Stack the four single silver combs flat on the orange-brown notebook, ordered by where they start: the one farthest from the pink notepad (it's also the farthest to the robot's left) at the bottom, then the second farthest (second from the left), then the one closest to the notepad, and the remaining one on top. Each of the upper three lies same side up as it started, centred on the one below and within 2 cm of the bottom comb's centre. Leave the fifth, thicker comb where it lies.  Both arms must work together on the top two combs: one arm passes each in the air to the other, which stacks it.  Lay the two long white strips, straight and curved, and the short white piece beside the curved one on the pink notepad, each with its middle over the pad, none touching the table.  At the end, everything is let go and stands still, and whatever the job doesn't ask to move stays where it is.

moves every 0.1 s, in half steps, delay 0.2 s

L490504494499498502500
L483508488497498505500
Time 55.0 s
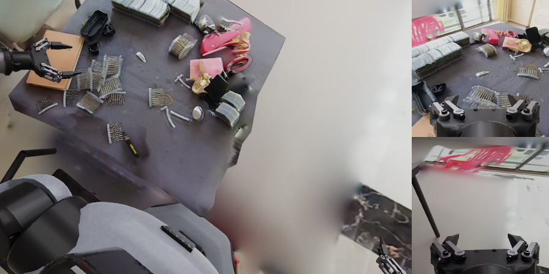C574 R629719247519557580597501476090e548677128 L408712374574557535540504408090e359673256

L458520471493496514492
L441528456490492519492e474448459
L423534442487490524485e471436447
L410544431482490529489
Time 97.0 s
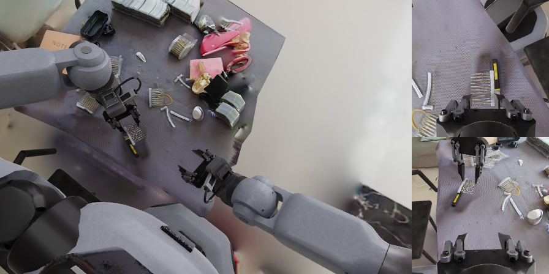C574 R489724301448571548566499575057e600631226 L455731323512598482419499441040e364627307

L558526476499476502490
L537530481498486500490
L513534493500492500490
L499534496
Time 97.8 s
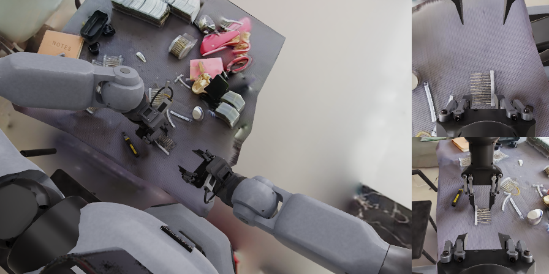C574 R489724301448571548566499575057e600631226 L470739318516597485434499425040e375628321

hold
L500500502500500500518
L500500502500500500518
L500500500500500500514
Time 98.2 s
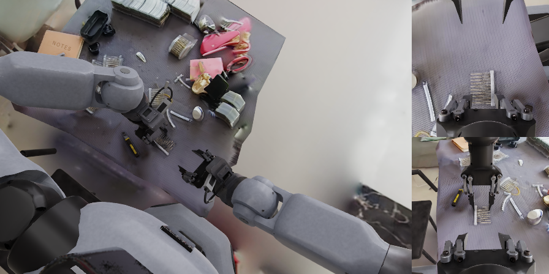C574 R489724301448571548566499575057e600631226 L470739319516597485434499425048e375627321

hold
L498486500
L497472503498500499500
R492506508 L491446512491500488500
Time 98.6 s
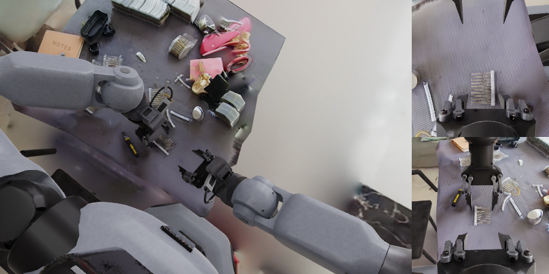C574 R489724301447571548566499575057e600631226 L469738318516597484434499425057e373627319

R485512514 L484428520485500479500
R478520521 L477426534482496477500
R473522527 L476430536482498477500
R471524527 L481452531488498484500
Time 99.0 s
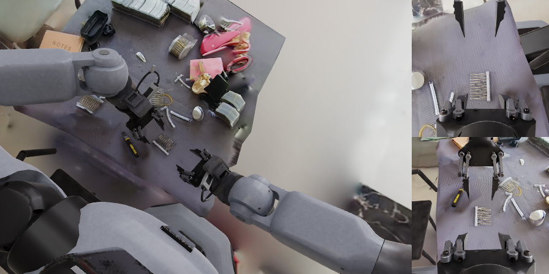C574 R486727303447571547566499575057e598634230 L466725320527592473433498426057e365627310

R472524529 L487472524493496489500
R477522526 L494488510497498495500
R480516521 L496498507
R491508512e493518506
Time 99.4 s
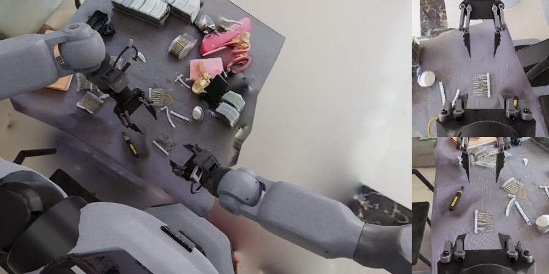C574 R480732308447571547566499575057e595638236 L463718324536588467434499425057e360628303

R497500507e500512498
R501500504
hold
hold
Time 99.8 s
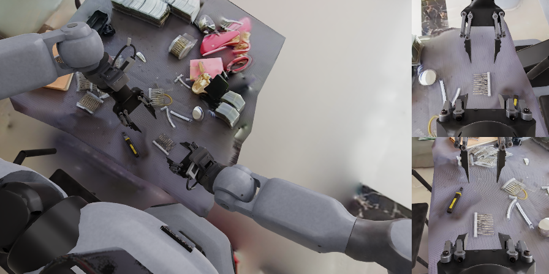C574 R479733309447570548566499575057e593641239 L463718324536588467434499425057e360629303

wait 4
R494510508
R487518513500498500500
R483528516
R484532520
R489534513
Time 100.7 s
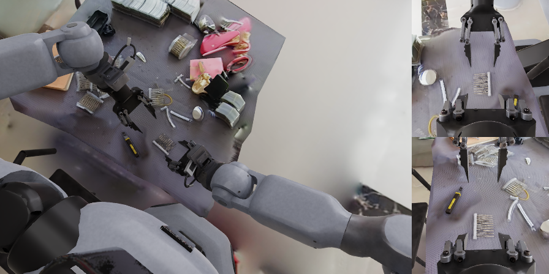C574 R476737312447570547565498576057e591644241 L463718324536588467434499425057e360629303

R492528508e490530502
R497518503e497524495
R498508500
R500502502500500502471
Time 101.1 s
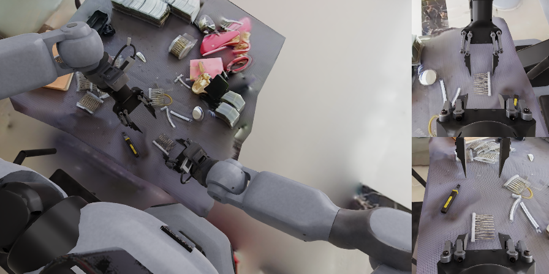C574 R475742313447571547565499576057e589648243 L463718324536588467434499425057e360629303

R502500501500500500471
R502500501500500500480
R502500500500500500489
R502500500500500500489
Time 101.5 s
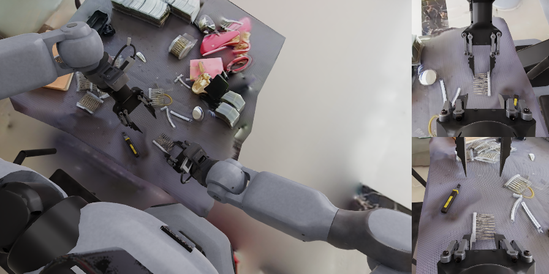C574 R475742314447570547565499576040e589648243 L463718324536588468434499425057e360629303

R502500500500500500489
R502486500
R502470501
R499450502
R498440500
R498444500
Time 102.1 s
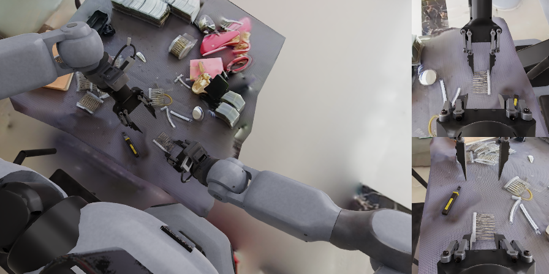C574 R475737314447571546565499576040e590646242 L463718324536588468434499425057e360629303

R500456500
R500476500
R500490502
hold
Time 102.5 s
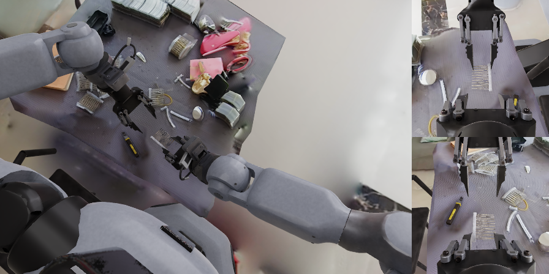C574 R475728314446570547565499576040e591642241 L463718324536588468434499425057e360629303

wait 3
L512508491
L523516482
L528524469
L529530466498504500500
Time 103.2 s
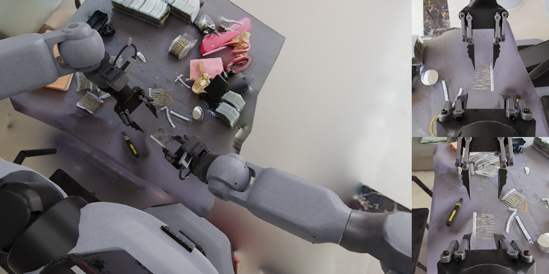C574 R475728314446570547565499576040e592641241 L465719324536588469434500425057e361628304

L524530470
L515528476
L507518484
L500508490
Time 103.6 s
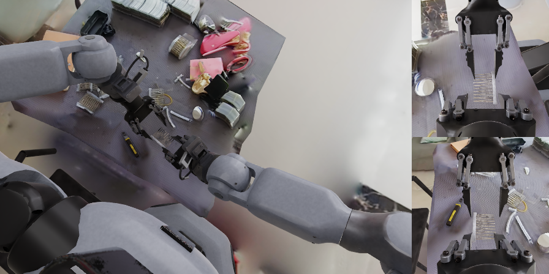C574 R475728314447570547565499576040e592641241 L470725320536588468433500426057e364627309

L501502494498500500471
L501502494498500500471
L499502494500500502480
L499502496500500502489
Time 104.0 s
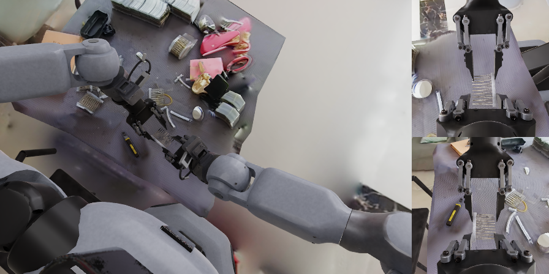C574 R475728314447570547565499576040e592641241 L471726319535588467433499426040e365627309

L500502498500500500489
L500502498500500500489
hold
hold
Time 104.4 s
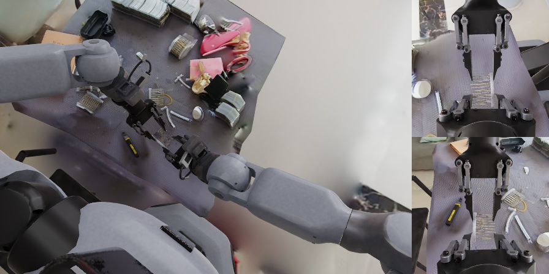C574 R475728314447570547565499576040e592641241 L471726319535588468433499426040e365627309

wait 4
R498500499500500500519
R498500500500500500519
R500500500500500500514
hold
R517498494e507474494 L489500507498494500490
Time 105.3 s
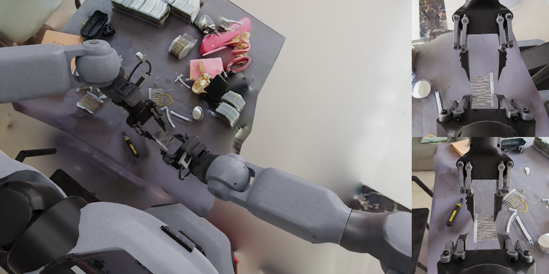C574 R474728314446570547565499576056e592641241 L470726319535588468433500426040e364627309

R532494486500498500500e516466482 L477498516498490500490
R550494476500494498500 L447498539500478500490
R559494470500494498500 L427496556502468500490
R565492468500494498500 L406496573502460500490
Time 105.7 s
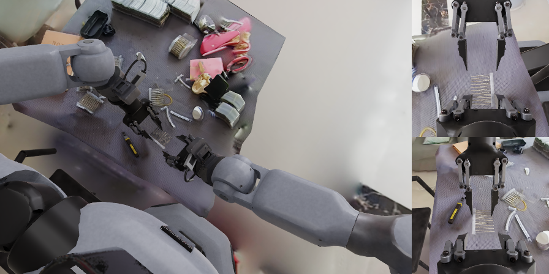C574 R481726310444570545562499578057e595635236 L463726323538588471442498419040e359628301

R566490466500494498500 L396494582502456500490
R566488468501494498500 L389494588500452500490
R566490466500494498500 L389492588500452498490
R566490466500494498500e523486421 L387494588502452500490
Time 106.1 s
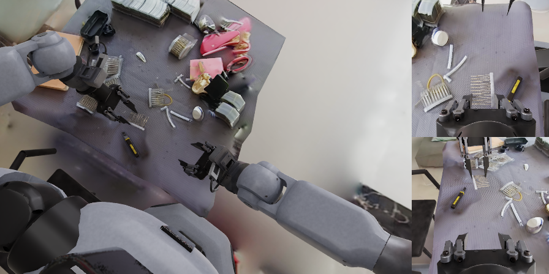C574 R493723303442570542558499582057e601629222 L441725338545588484470498405040e352630284

R566490468500494498500e520492417 L387494586502452500490
R563490469500496500500 L389492586502452500490
R562488473500496500500 L385492587502452500490e494522464
R552492476500496498500 L385492587502452500490e496524476
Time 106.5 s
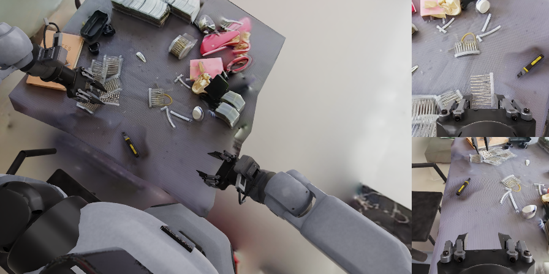C574 R504721297440570539554499584057e604626210 L421725353548588498499499400040e349632274

R545494483 L384494585500452500490
R527500492 L386496582500452500490
R510502498 L386494584502452500490
R504502499 L402500572502460500490
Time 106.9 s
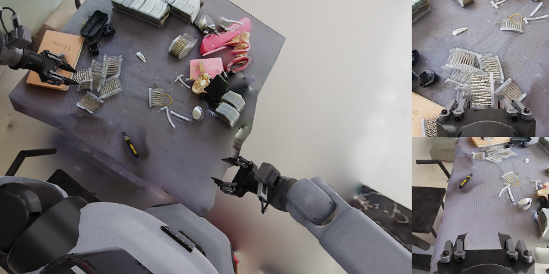C574 R512719293440570538552499586057e606623201 L398724369545588514533498405040e348635271

R504502499 L420504560502468500490
R504504499 L449514537500480500490
R504504499 L470524521500488500490
R504504499 L488526511
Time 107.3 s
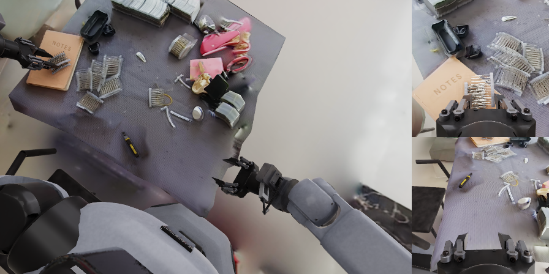C574 R511719292440570538552498586057e606623201 L381726381540588525554499416040e349637273

R504502499 L497526505
R504502499 L500514502
R504502501
R504502501
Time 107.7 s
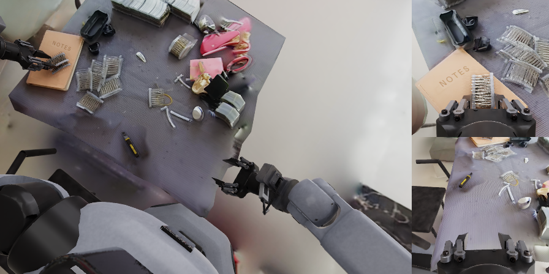C574 R511719292440570538552499586057e606623201 L380730382540588526556499417040e349637274

R504502501
R502502501
R502502501
R504502501
R504502501
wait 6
L500500502500500500516
L500500502500500500516
L500498502500500500512
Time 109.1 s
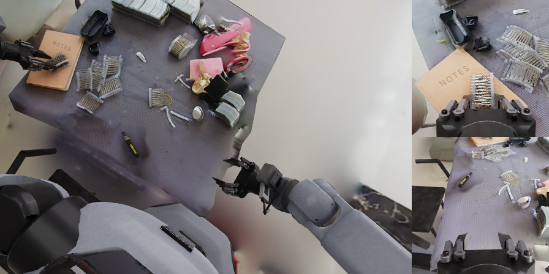C574 R512719292440570538552499585057e606623201 L380730381540588526555499417047e349638274

L500496502
L504484501
L510470498500504500500
L536466487500512500500
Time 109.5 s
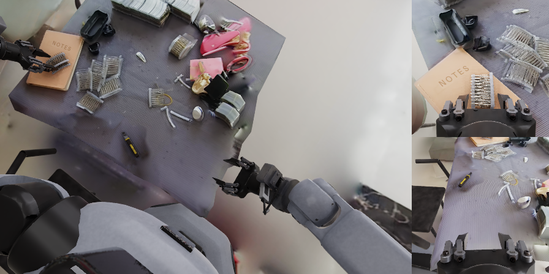C574 R512719292440570538552499585057e606623201 L380729381540588526556499417054e349637274

L557470481500516502500
L593484466499526502495
L615496455499534502495
L628504450499540504492
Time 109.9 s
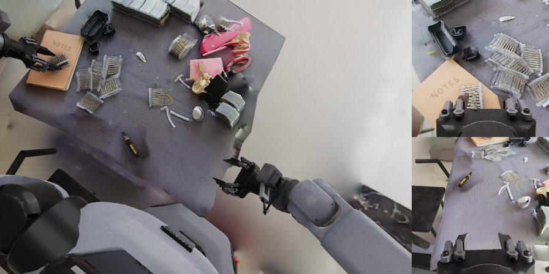C574 R512719292440570538552499585057e606623201 L394724376542589519543499410052e349636275

L631508445499540504495
L635508444499540504493
L631510445497540505495
L631508445499540504493
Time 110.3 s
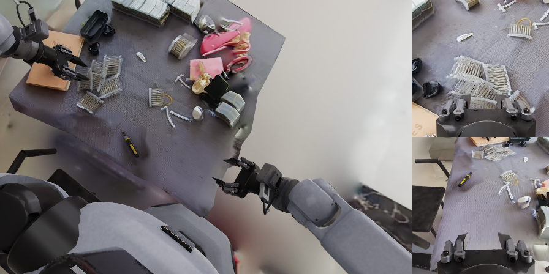C574 R512719292440570538552499585057e606623201 L417726367542590508520500402045e351634281

L629510445499538506495
L628510443499538506493
L630508443499540504495
L628510443499540504493
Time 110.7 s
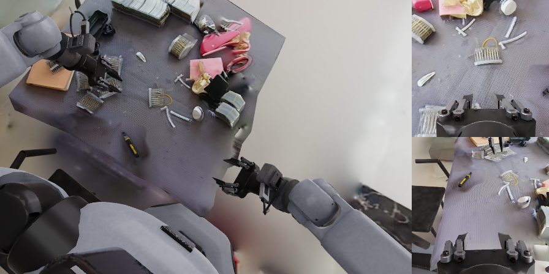C574 R512719292440570538552499585057e606623201 L444727357539592497492500400037e357630295

L627510444501540504495
L611508449501534504493
L596508455501530504495
L567506470501522504500
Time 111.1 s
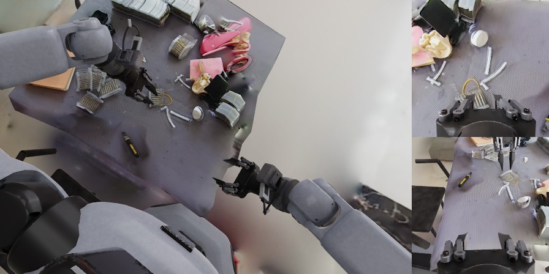C574 R512719292440570538552499585057e606623201 L472729345534593486463500407029e370626315

L544504477499514502500
L521502491
L506500501
L501500504
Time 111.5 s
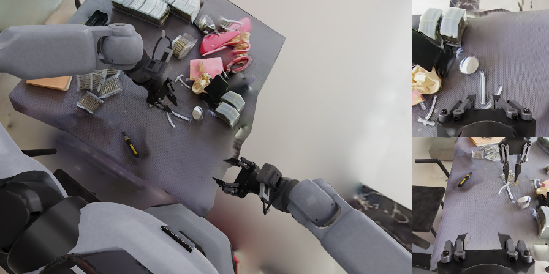C574 R512719292440570538552499585057e606623201 L480730341531594483455498411027e378624323

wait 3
L508510498
L515522494
L514534489
L510540489
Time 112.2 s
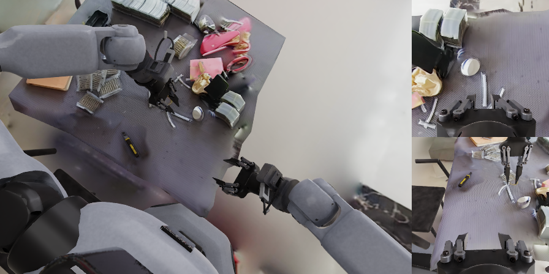C574 R512719292440570538552499585057e606623201 L482732341532593483456499410027e380625325

L504536493
L501530496
L498518499
L497510497
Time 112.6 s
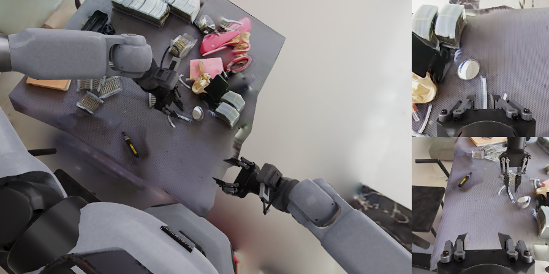C574 R512719292440570538552499585057e606623201 L484739340532593483455499411027e383626328

L498504499500500502473
L498504499500500502473
L498504499500500500484
hold
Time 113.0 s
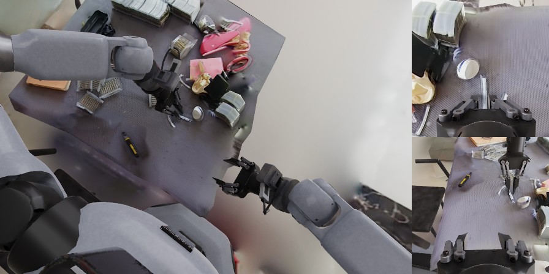C574 R512719292440570538552499585057e606623201 L484740340531594483455499410005e384626328

hold
hold
L496490499
L498480499
L500464502e493482496
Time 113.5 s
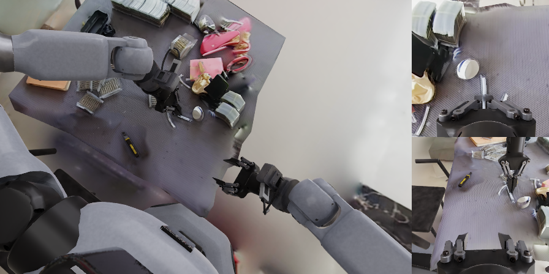C574 R512719292440570538552499585057e606623201 L483740339531593483455499410005e383625328

L505454503e492480492
L502458501
L502468500
L502482501
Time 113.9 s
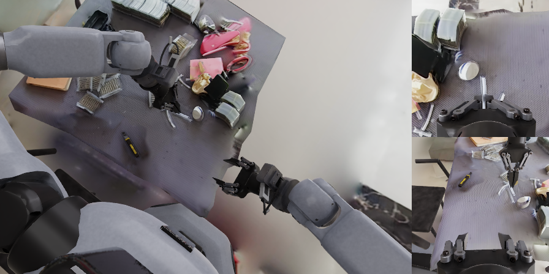C574 R512719292440570538552499585057e606623201 L483733339531593483456498410005e382623326

L502492501
hold
L502496501
L502496501
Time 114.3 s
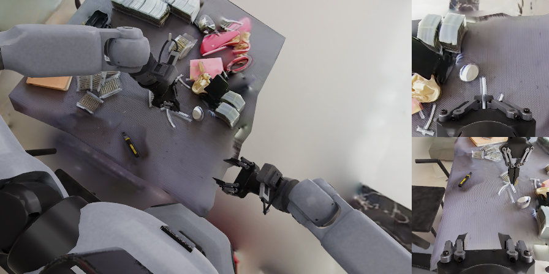C574 R512719292440570538552499585057e606623201 L483730339531593483456499410005e381623326

L502496501
L502496501
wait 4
L505492511500504502496
L507486523503508503496
L519468557506516507496
L524456578506522509496
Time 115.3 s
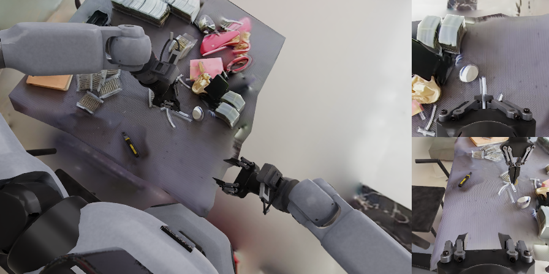C574 R512719292440570538552499585057e606623201 L484729341529594483453499412005e385621328

L543450607511528510496
L550454616511532512496
L565468618515534511496
L570486615515534511496
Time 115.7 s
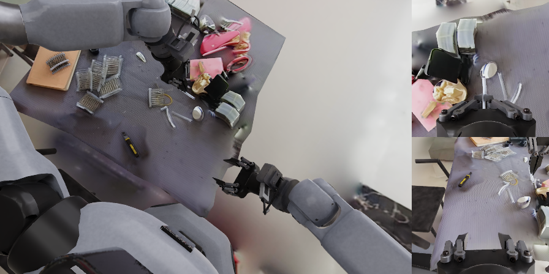C574 R512719292440570538552499585057e606623201 L492720357517597481434497425005e401616336

L565516594513530511496
L558536583512524509496
L537554555508516506496
L523562538505510505496
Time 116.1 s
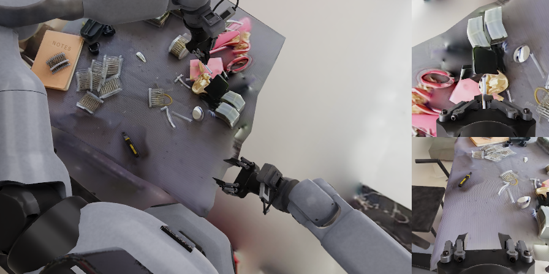C574 R512719292440570538552499585057e606623201 L507721376507599489418499443005e424614342

L507558521501506504496
L503550512
L498538509
L497534503
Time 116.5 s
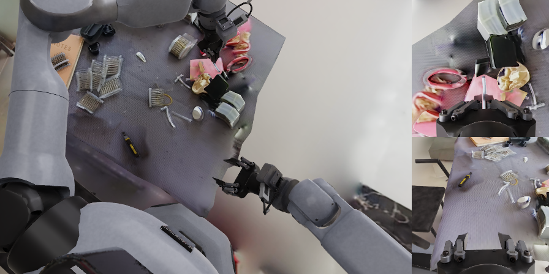C574 R512719292440570538552499585057e606623201 L511731381505599490415499447005e435619344

L497520503
L494510501
L497502503
L497502503
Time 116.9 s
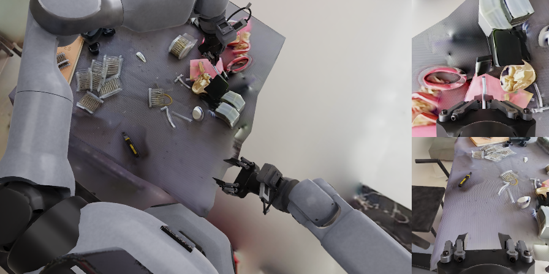C574 R512719292440570538552499585057e606623201 L510735382504599490415498447005e436621344

L496502501
L496502501
L497502503
L497502503
L497502503
L497502503
L497502503
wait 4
L500502500502500500514
L500500498502500500512
L499500496500500500508
hold
L500480498
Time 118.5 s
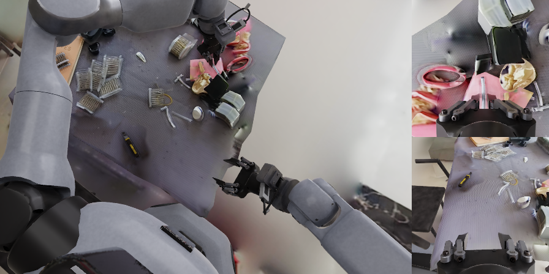C574 R512719292440570538552499585057e606623201 L510736382505599491415499447015e436621344

L497462497
L484442483498502499500
L472436468495504497500
L451446448492506494500
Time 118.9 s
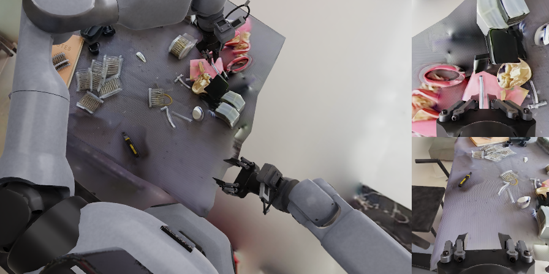C574 R512719292440570538552499585057e606623201 L508729381504599490415498447015e431618343

L437460431490508492500
L420488414486510493500
L420506402484512491500
L421524397484512491506
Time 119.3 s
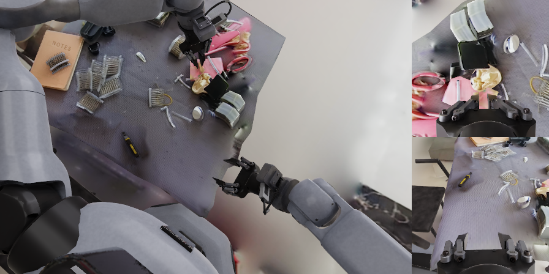C574 R512719292440570538552499585057e606623201 L495721369509598483413499451015e413614340

L426530396484512493506
L437530406486510495508
L448528418488508494505
L464520441491506496500
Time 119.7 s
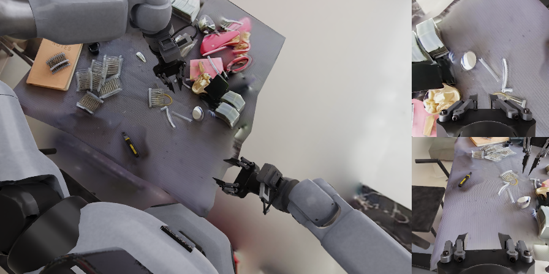C574 R512719292440570538552499585057e606623201 L478728348512595471409499458022e395617334

L476512460493504497500
L492504481
L498502492
L501500496
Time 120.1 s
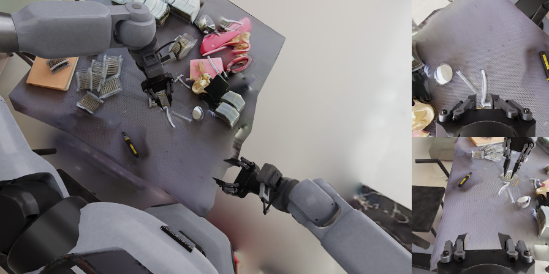C574 R512719292440570538552499585057e606623201 L473730342513594468408499460024e389619331

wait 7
L504512493
L507522484
L505532478
L506538480
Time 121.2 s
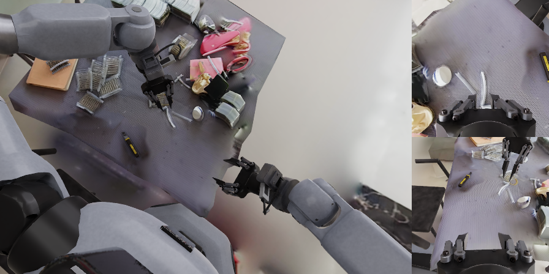C574 R512719292440570538552499585057e606623201 L474732340514594468408500460024e389620331

L503536487
L500530492
L498518500
L498508500
